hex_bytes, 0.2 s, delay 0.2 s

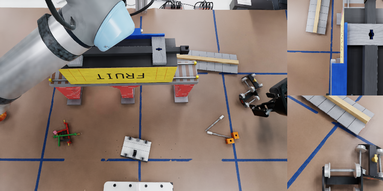R 490 741 251, -15 89 43, 84 -11 53, 87. L -61 436 380, -1 100 0, 3 0 -100, 36. Camera 806, 1 94 35, 100 -1 0

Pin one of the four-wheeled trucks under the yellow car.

7F980087D800800800010800800800800800800984
